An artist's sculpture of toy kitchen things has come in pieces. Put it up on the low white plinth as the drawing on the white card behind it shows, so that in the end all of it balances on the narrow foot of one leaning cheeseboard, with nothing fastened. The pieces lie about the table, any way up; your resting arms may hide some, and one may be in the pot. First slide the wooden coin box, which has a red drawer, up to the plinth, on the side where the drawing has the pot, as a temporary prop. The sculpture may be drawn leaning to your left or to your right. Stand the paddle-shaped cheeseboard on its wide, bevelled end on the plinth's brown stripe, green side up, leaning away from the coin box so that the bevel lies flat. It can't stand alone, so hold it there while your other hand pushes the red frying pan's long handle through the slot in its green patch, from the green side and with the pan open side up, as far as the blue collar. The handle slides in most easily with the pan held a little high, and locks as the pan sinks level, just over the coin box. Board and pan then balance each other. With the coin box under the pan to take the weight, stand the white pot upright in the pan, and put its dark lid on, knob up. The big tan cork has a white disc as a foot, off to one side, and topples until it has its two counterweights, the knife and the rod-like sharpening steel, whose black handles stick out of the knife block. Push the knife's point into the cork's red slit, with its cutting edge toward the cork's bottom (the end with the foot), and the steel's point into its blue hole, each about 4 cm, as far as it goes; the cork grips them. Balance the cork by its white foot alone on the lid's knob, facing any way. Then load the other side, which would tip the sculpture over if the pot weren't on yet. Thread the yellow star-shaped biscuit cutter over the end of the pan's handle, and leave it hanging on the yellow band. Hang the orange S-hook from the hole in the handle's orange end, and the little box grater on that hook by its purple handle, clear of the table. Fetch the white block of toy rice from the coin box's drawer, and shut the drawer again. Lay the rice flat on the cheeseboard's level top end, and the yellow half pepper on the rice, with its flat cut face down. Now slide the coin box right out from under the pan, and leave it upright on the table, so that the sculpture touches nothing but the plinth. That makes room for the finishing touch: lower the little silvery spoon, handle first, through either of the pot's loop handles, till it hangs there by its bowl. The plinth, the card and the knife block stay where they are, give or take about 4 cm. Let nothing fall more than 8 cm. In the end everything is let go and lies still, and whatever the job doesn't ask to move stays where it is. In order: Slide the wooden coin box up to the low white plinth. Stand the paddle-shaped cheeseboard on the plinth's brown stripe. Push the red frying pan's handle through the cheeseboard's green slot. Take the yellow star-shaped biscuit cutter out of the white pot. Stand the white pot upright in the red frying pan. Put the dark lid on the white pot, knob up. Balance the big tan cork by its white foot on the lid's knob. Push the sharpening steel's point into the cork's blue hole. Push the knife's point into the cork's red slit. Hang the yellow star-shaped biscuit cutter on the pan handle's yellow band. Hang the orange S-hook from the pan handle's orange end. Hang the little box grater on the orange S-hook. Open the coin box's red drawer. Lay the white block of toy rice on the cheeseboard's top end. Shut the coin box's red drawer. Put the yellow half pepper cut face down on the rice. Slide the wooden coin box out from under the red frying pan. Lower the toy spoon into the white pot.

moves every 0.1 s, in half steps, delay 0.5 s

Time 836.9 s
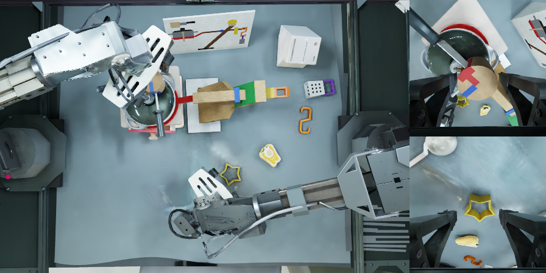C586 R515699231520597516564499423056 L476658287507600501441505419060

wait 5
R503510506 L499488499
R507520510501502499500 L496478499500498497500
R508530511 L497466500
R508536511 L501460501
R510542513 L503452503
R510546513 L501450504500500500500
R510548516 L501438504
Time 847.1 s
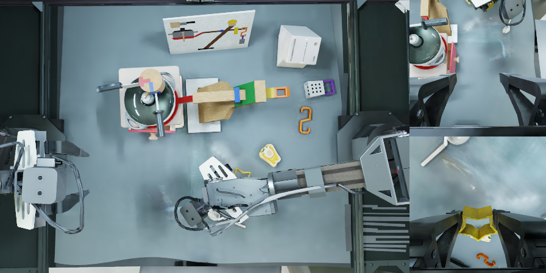C586 R522687231522597487554477419038 L447643242558581500500501600060

R528412520459510512490
R531430545465514515490
R534448557472516517490
R531462557476516515490
R533468560479516515490
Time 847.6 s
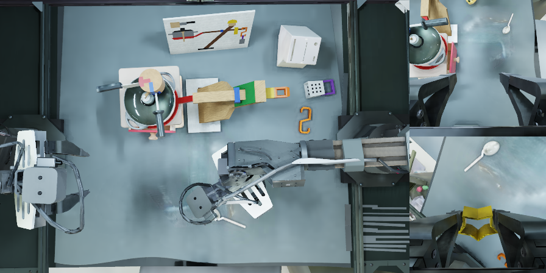C586 R527668230515589456549455426038 L447643242558581500500501600060

R536468560480518520490
R534474554481516518490
R538474553483518522490
R542474554483520525490
R531480540486516520490
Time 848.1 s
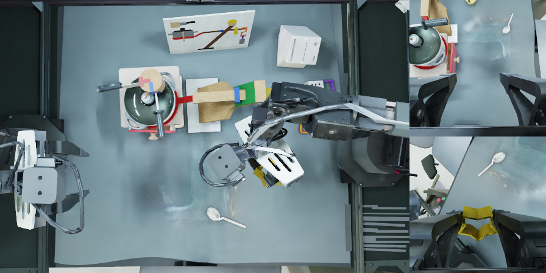C586 R533658241501581441548448429038 L447643242558581500500501600060

R532482538489518523490
R538482536487518527490
R542480543488526534490
R541480544491528534490
R536484537494528534490
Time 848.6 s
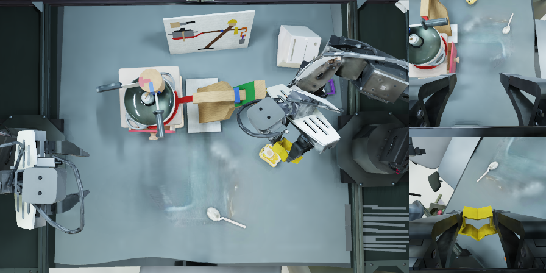C586 R542652253477572434547449428038 L447643242558581500500501600060

R535486533495526535490
R531490529498526535490
R528492529500528534490
R522496528501528533490
R518500530504528533490
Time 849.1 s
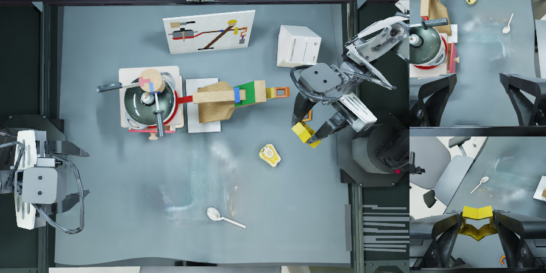C586 R550647261452562438546458422038 L447643242558581500500501600060

R510518538505528534490
R500536548505526534490
R494552557504526530490
R492562558503526525490
R494554548498522518490
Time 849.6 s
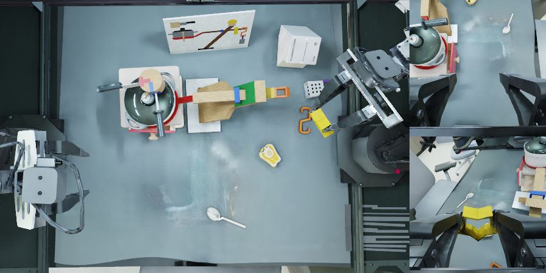C586 R556645267426549453539475412038 L447643242558581500500501600060

R497552542500524514490
R501552538501522513490
R504552535500522511490
R504542530497518508490
R503534523497516506490
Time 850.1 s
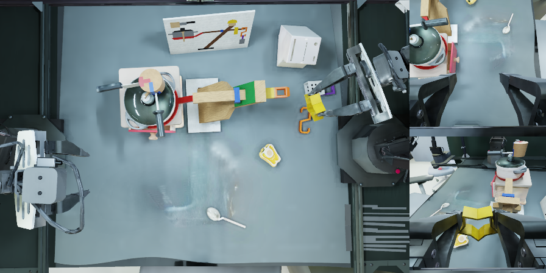C586 R556654277411535471528491404038 L447643242558581500500501600060

R504532518496514504490
R506528514496512504490
R506524514496510504490
R504522513494510503490
R506522511494510503490
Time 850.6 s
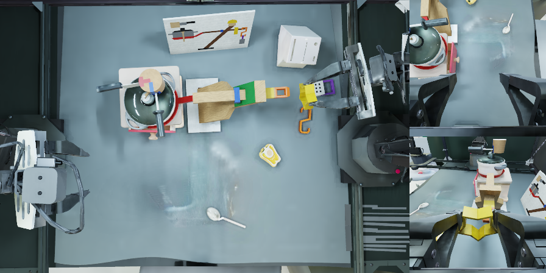C586 R556664284406530485515499401038 L447643242558581500500501600060

R503518509494508503490
R504516507494508503490
R504516507494506503490
R504514504494506503490
R503510503493504501490
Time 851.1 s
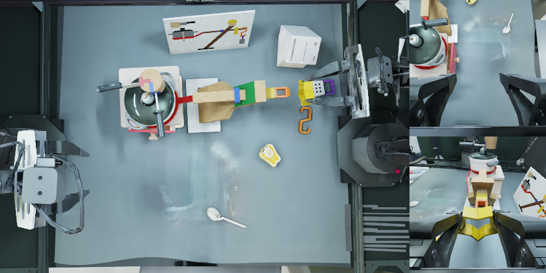C586 R557667286405529491510501401038 L447643242558581500500501600060

R501508501493504501490
R501506501493504501490
R500506500493502501490
R500506500493502501490
R500506500493502501490
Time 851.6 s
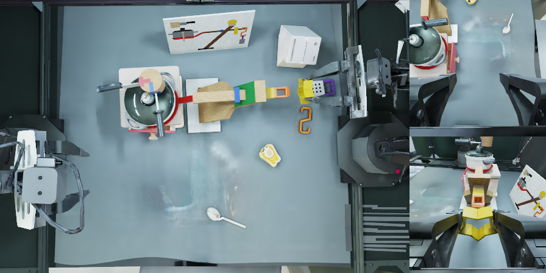C586 R558669287405529493508502400038 L447643242558581500500501600060

R501504501493502501490
R500506500493502501490
R500504500494502503490
R500506500493502501490
R500504500494502503490
R500504500493502504490
R500504500491502503490
R501506499493502501490
R501506499493502501490
R497510497491502503490
R492512494489502503490
R486514494489502503490
R480512494491500503490
R483510494491500503490
R484510496491502503490
R484510496491502503490
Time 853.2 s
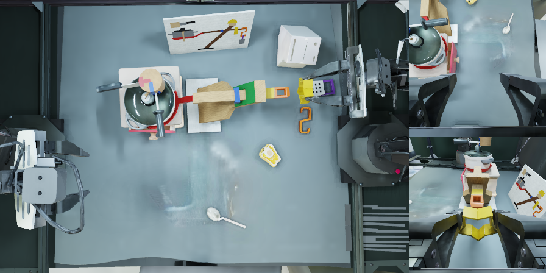C586 R557669287404529495506501400038 L447643242558581500500501600060

R486512497491500503490
R490508499493500501490
R493506501493502501490
R496504501
R499502501
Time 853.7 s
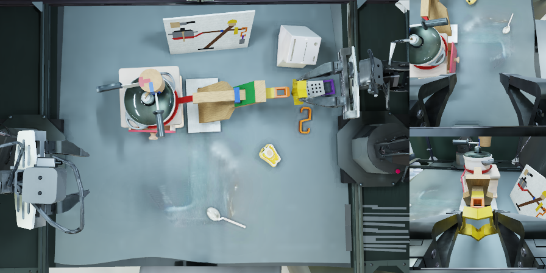C586 R554670287404528494506500400038 L447643242558581500500501600060

hold
R500504500
R500504500
R500504500
R500504500
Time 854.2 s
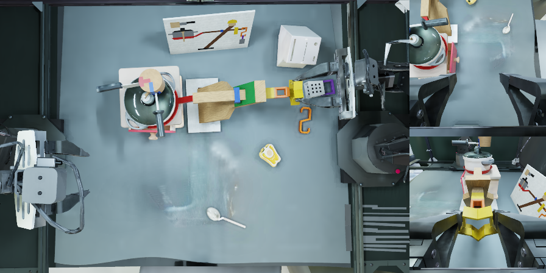C586 R552670286404527494506499400038 L447643242558581500500501600060

R500504500
R500504503
R500504500
R500504500
R500504500
R500504500
R500504500
hold
R500504500
R500504500
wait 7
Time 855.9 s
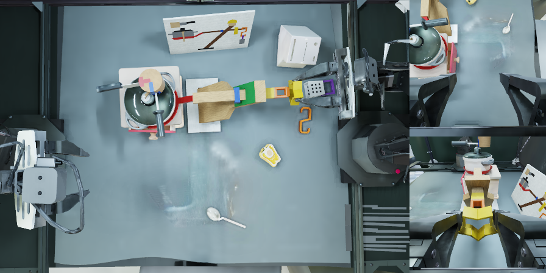C586 R552670286404526494506497400038 L447643242558581500500501600060

R496498501504500501490
R491494503506500500490
R487496501
R482498498
R479498498
R477496500
R475494500
R473492501506496500490
R469492503506496500490
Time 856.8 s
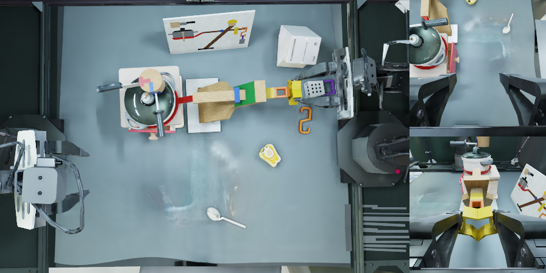C586 R551671287404527495505498400038 L447643242558581500500501600060

R466494503
R463494503
R465492501506498503490
R465492501
R465490501
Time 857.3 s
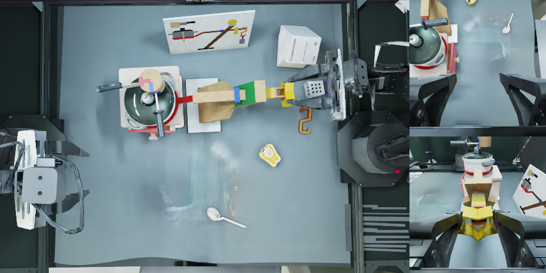C586 R547671286404527494506497400038 L447643242558581500500501600060

R473490501
R479492504
R480496506
R486500503
R493502501503500500490
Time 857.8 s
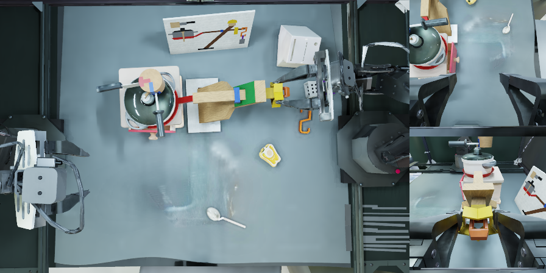C586 R540671285404527494506497400038 L447643242558581500500501600060

R496502501
R497502497
R497502494
R496498496
R494496497
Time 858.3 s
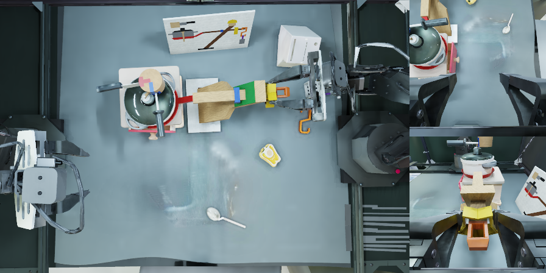C586 R538672286404527494505497400038 L447643242558581500500501600060

R494496497
R496496496
R496496496
R494494497
R496496496
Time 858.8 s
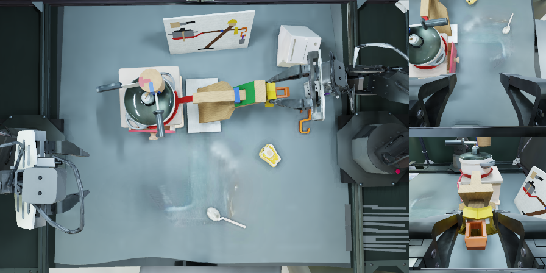C586 R538673286404527495505498400038 L447643242558581500500501600060

R496496496
R494496497
R496496496
R496496496
R496496496
R496496496
R496496496
R496496499
R496496499
R497496500
R499496501
R497496503
R497496503504498501519
R497496503504498501519
R499496501501498501516
R499494504
R497494506
R497496506
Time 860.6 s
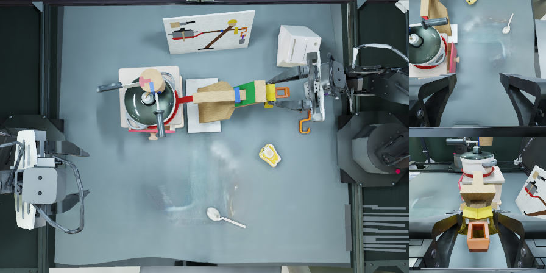C586 R538673285404527494506498400039 L447643242558581500500501600060

R499496504
R499496507
R499496507
R499496504
R499496507
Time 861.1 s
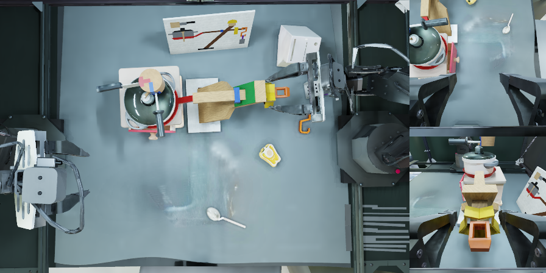C586 R537673285404527493507498400055 L447643242558581500500501600060

R499494504
R499494507
R499496507
R499496507
R499494507
R499494507
R499496507
R499494507
R499494507
R507492507
R513490507
R531486509
R547484510
R558484505
R561484502501500499500
R558478488504490496492
R557474475506482492492
R555474465510476485500
R557474464511472480500
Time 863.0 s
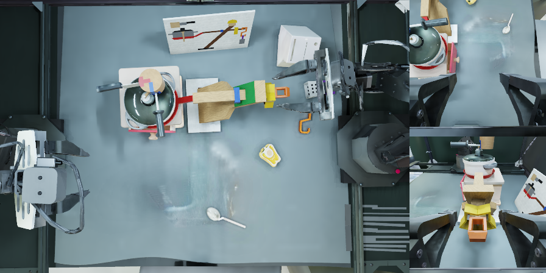C586 R545669286404526493507500400055 L447643242558581500500501600060

R548492466513470476500
R544506473514470475500
R534520480516468476500
R528528489516468476500
R524532493516466479500
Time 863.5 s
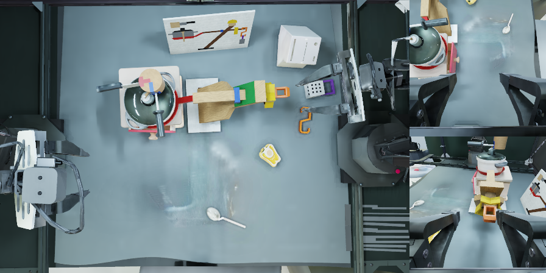C586 R556665279408534481521503402048 L447643242558581500500501600060

R523534492517464480500
R525532495516464482500
R527532499516464482500
R528530500516464482500
R530528502516464482500
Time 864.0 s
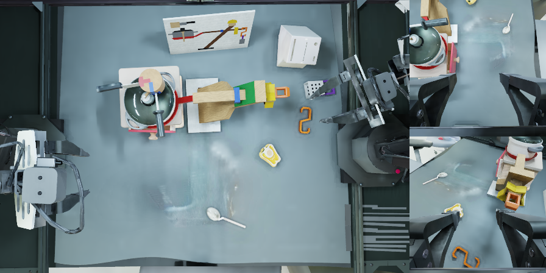C586 R564669274423553465546507411048 L447643242558581500500501600060

R528530503514464483500
R527530507514462483500
R518540504516462482500
R511550503516462482500
R501560499519462485500
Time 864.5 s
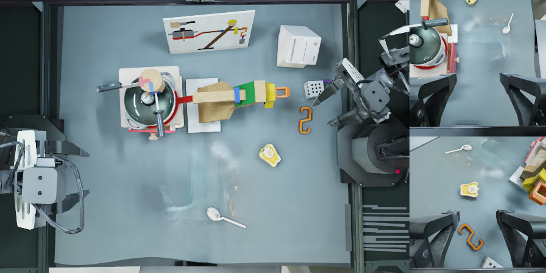C586 R571677272446569452572508431048 L447643242558581500500501600060

R496566496519462485500
R492566491520464486500
R494560489517466489500
R499546490513474493500
R501538490510478493500
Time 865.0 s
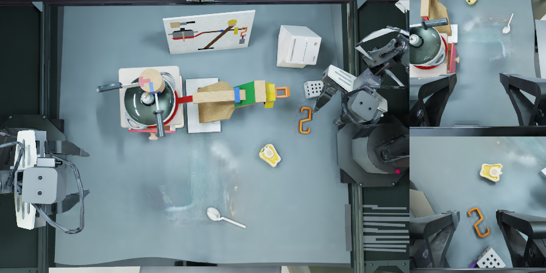C586 R574686272468580449588504452048 L447643242558581500500501600060

R501534490509482494500
R503532489509482494500
R503526492507484496500
R503520492504488496500
R503518494504488496500
